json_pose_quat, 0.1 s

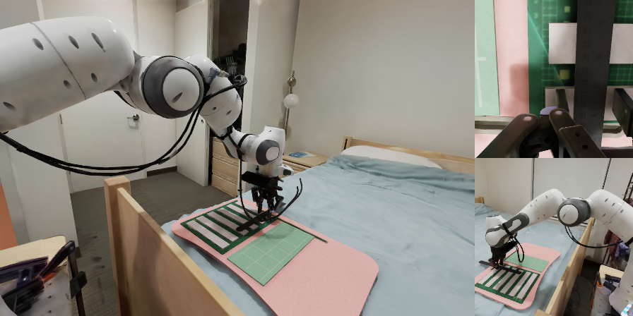R 754 67 37, -1 1 -100, -15 99 1, 42. Camera 156 -421 458, 64 72 -26, 76 -65 7
{"arm": {"position": [0.754, 0.067, 0.037], "rotation": [0.002, 0.074, -0.997, -0.003], "gripper": 0.042}}

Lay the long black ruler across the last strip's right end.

{"arm": {"position": [0.757, 0.063, 0.055], "rotation": [-0.002, 0.073, -0.997, 0.003], "gripper": 0.046}}
